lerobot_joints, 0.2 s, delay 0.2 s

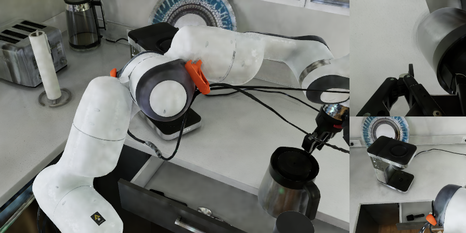R joints -48 28 -33 -86 26 104 -119, 631 230 179, -9 14 -99, -85 -53 0, 50. Camera 193 -501 909, 4 78 -63, 100 -5 0
{"j1.pos": -47.8, "j2.pos": 28.1, "j3.pos": -32.8, "j4.pos": -85.5, "j5.pos": 26.2, "j6.pos": 104.4, "j7.pos": -118.9, "grip.pos": 57}

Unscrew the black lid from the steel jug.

{"j1.pos": -45.9, "j2.pos": 26.2, "j3.pos": -33.5, "j4.pos": -89.5, "j5.pos": 23.7, "j6.pos": 107.5, "j7.pos": -119.0, "grip.pos": 49}
